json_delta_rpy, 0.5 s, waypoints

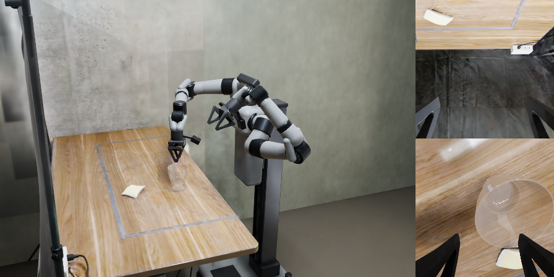R 425 51 139, 4 8 -100, 45 89 10, 59. L 320 250 351, 77 0 -64, 1 100 2, 90. Base. Camera 889 1672 849, -33 -88 -34, -93 36 0

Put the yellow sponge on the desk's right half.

{"right": {"position": {"x": 79.7, "y": -18.5, "z": 11.1}, "rotation": {"roll": 4.0, "pitch": 4.5, "yaw": -29.9}, "grip": 0.67}, "left": {"position": {"x": 0.0, "y": 0.0, "z": 0.1}, "grip": 1.00}, "base": {"forward": -0.1, "left": -0.1, "turn_left": 0.0}}
